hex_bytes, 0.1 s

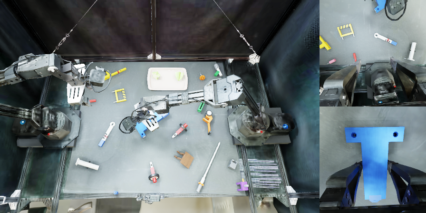R -39 945 340, 2 100 -2, -54 2 84, 44. L -263 702 363, 22 98 2, 4 1 -100, 61. Camera 974, 1 91 42, 100 -2 0

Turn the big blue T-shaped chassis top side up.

8038017FA7F4810802FFF800800800800800800000
